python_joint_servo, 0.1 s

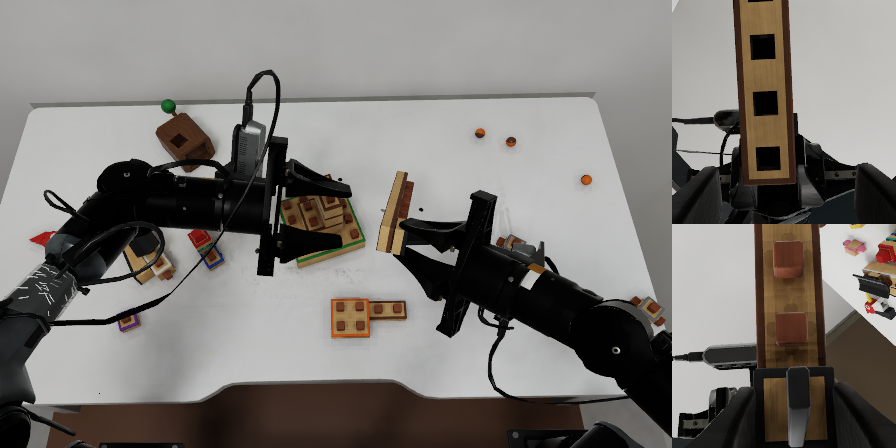R joints 35 56 -43 47 19 72, 229 -77 334, 60 73 -33, -60 15 -78, 30. L joints -17 87 -65 -83 70 -19, 259 6 343, -4 -98 -18, 57 -17 81, 58. Camera -1 4 850, 44 0 -90, -2 -100 -1
right.servo_j([0.618, 0.969, -0.745, 0.827, 0.327, 1.256])
right.gripper.move(0.030)
left.servo_j([-0.293, 1.525, -1.133, -1.455, 1.227, -0.331])
left.gripper.move(0.058)

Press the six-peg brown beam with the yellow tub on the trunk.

right.servo_j([0.630, 0.948, -0.742, 0.860, 0.292, 1.226])
right.gripper.move(0.000)
left.servo_j([-0.326, 1.549, -1.140, -1.476, 1.211, -0.319])
